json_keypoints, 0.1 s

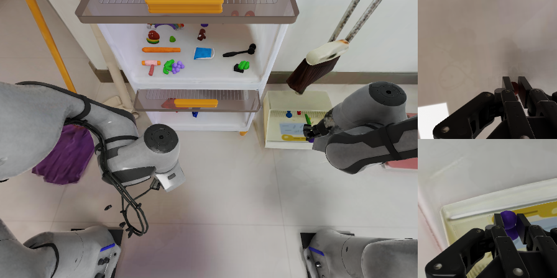R 390 -388 52, 16 -5 -99, 26 97 0, 25. L 243 189 30, 2 24 -97, 98 -18 -2, 15. Camera 66 3 711, 43 1 -90, 2 -100 -1
{"right": {"points": [370.4, -382.7, 170.6, 384.1, -409.9, 52.4, 395.8, -366.6, 52.3]}, "left": {"points": [239.7, 160.1, 146.9, 260.1, 185.5, 30.1, 225.2, 191.8, 30.7]}}

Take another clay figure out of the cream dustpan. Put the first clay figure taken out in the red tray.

{"right": {"points": [340.8, -350.3, 176.9, 352.0, -363.9, 57.8, 356.7, -344.2, 57.7]}, "left": {"points": [246.7, 200.8, 182.5, 257.4, 229.6, 66.0, 237.4, 230.2, 66.0]}}
